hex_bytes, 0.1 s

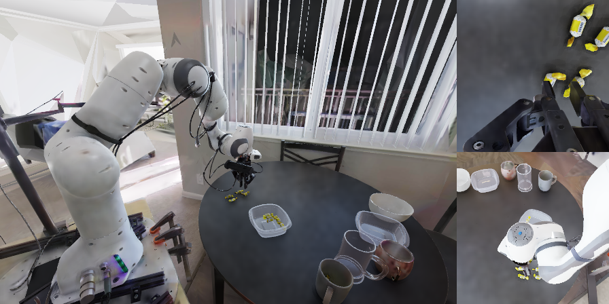R 78 587 852, 2 100 2, -85 0 53, 24. Camera 663, 0 41 91, 100 1 0

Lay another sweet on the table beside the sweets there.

8027FD7157F97F9800B9F
